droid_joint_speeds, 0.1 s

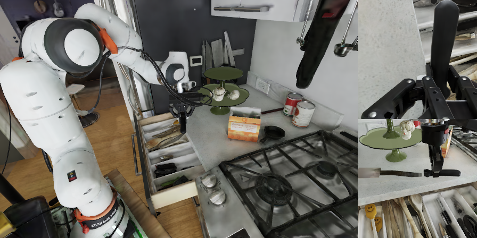R joints -8 2 21 -127 -3 125 -38, 496 103 69, -9 -7 -99, -79 61 3, 26. Camera 28 -482 592, 50 66 -56, 75 -65 -10

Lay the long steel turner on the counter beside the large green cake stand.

[-0.02, 0.20, -0.05, 0.20, -0.09, 0.02, -0.32, 1.00]
